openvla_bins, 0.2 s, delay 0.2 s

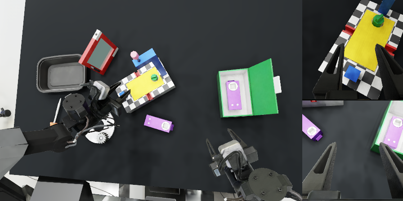R 179 97 518, -21 -66 72, 88 -45 -15, 55. L -95 -40 669, 61 -63 48, 79 55 -28, 39. Camera 730, -22 -11 -97

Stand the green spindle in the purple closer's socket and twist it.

128 128 128 128 128 128 153 146 117 131 132 128 129 103
